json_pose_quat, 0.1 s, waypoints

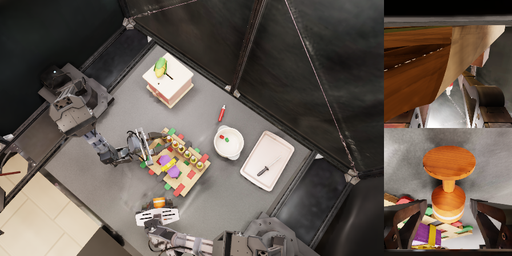R -119 -48 27, 35 36 -87, -71 70 0, 59. L 83 71 71, 83 -55 1, 55 83 1, 29. Camera -63 -174 1107, 22 18 -96, 61 -79 -1
{"right": {"position": [-0.119, -0.048, 0.027], "rotation": [0.237, -0.373, 0.891, 0.101], "gripper": 0.059}, "left": {"position": [0.083, 0.071, 0.071], "rotation": [0.682, 0.207, 0.672, -0.200], "gripper": 0.029}}

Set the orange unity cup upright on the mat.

{"right": {"position": [-0.118, -0.047, 0.029], "rotation": [0.239, -0.373, 0.891, 0.102], "gripper": 0.061}, "left": {"position": [0.074, 0.077, 0.084], "rotation": [0.683, 0.204, 0.672, -0.200], "gripper": 0.030}}
